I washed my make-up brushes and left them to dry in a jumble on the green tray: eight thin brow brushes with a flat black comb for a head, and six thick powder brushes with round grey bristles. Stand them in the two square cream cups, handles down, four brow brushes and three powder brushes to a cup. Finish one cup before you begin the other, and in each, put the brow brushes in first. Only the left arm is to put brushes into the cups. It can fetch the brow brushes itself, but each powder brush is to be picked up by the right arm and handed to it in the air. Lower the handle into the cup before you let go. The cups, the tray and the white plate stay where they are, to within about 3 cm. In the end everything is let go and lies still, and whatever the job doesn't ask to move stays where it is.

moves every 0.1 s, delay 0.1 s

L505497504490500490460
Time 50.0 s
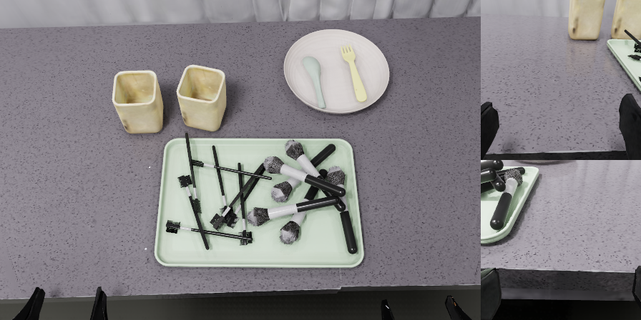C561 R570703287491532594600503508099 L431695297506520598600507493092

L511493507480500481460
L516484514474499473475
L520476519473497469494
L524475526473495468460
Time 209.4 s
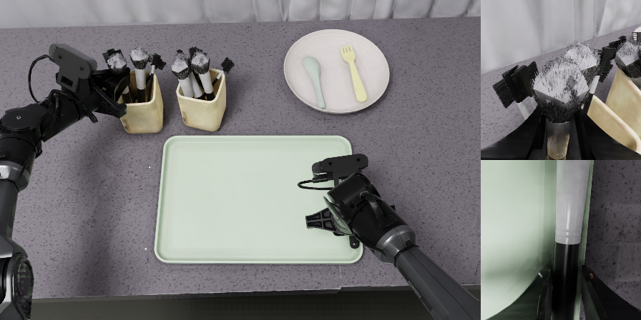C561 R547702325517596521598481506017 L447675392552537577581507442033

R497508499499500502483 L508507496497505499500
R497508499499500502484 L508506496497505499500
R497508498499500502484 L507505496498504499500
R497508498 L505503497499503499500
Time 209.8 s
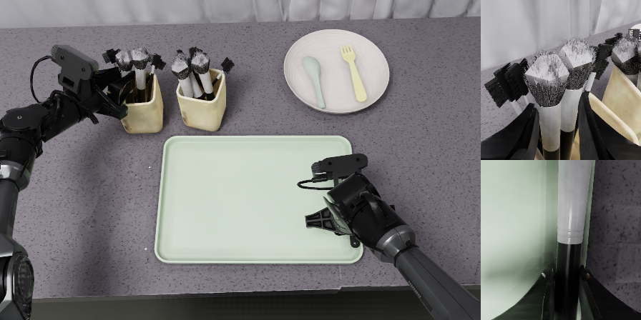C561 R547702325517596521598481506017 L448677391555538575579505439035

R497503498 L499500495
R497497498 L495499492
R497486498500500502490 L490497485
R497474498501500503490 L486493479
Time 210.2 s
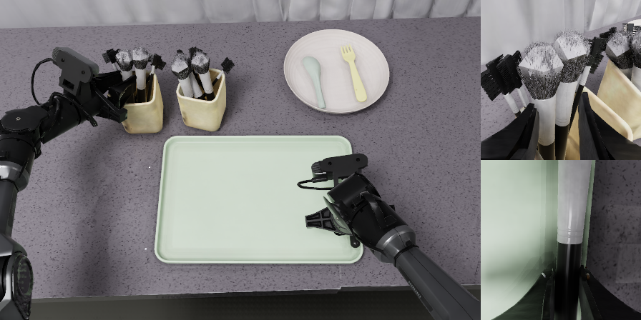C561 R547701325517596521598482506017 L447678388556539573578504438035

R478465509511494510490 L500479467500502499500
R460458520522488518490 L515469458498503497500
R443456530531484524490 L536464455496505496500
R433455534534482526490 L549467457494505495500
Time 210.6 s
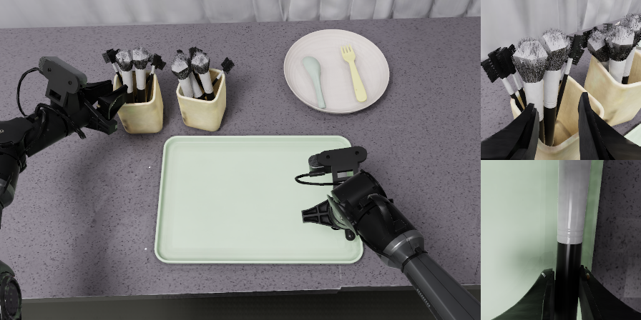C561 R540693328503593536599492513017 L449669378558539572577502437035

R431453533535482527490 L557472459493504495510
R430449532536483527490 L557476461492503495510
R432442530537483528490 L554478464493500495505
R433436527538483530490 L552478467493497494500
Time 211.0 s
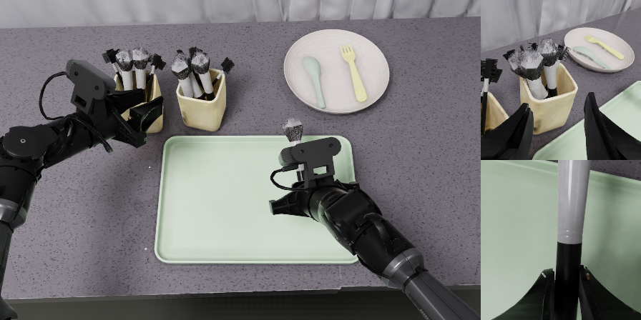C561 R520685337470572563594509534017 L472658362566541563571492430044

R436431523540483531490 L550477470495494493500
R439427519541484532490 L548475472497493492500
R451435515536488528490 L538478480499492492500
R462443511530489525490 L528482488500492493500
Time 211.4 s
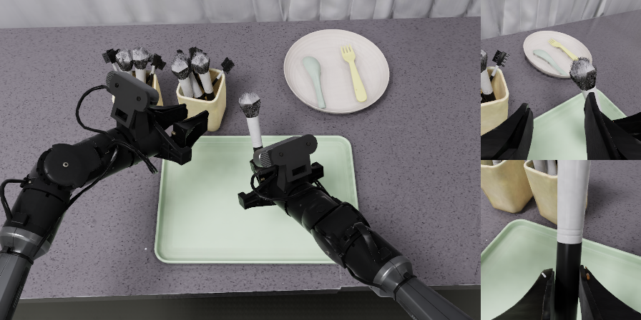C561 R505677342448542574585516551017 L488650351569539561571483432044

R474452506522492520490 L515488498502492495500
R482457503517494516490 L507492504503492496500
R489461502513496513490 L500495509504493498500
R492463501511497512490 L497497511504493500500
